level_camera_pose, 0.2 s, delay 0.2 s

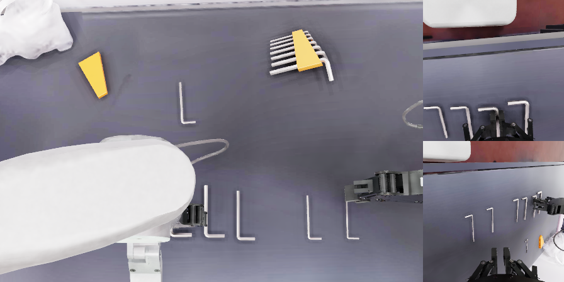R 143 651 95, -70 71 0, -71 -70 0, 10. L -82 705 71, 0 100 0, -100 0 0, 4. Camera 720, -4 97 24, 100 4 0
R536663274430571500429430500010 L479676268500600500400500500004

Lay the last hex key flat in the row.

R536663274429571500429429500010 L479677268500600500400500500019
